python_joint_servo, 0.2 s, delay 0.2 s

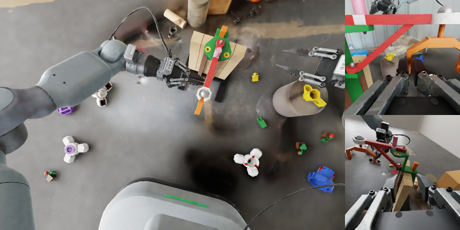R joints 6 28 -60 78 54 26 -53, 527 -146 440, 19 92 -35, 95 -8 30, 36. L joints 10 -47 61 -61 -75 -36 70, 442 34 355, -7 -100 0, -100 7 1, 7. Camera 289 69 967, 5 7 -100, 23 -97 -5
right.servo_j([0.102, 0.494, -1.047, 1.364, 0.949, 0.446, -0.919])
right.gripper.move(0.036)
left.servo_j([0.173, -0.827, 1.069, -1.071, -1.315, -0.635, 1.228])
left.gripper.move(0.007)

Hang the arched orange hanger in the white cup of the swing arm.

right.gripper.move(0.037)
left.servo_j([0.174, -0.835, 1.065, -1.056, -1.318, -0.634, 1.245])
left.gripper.move(0.028)
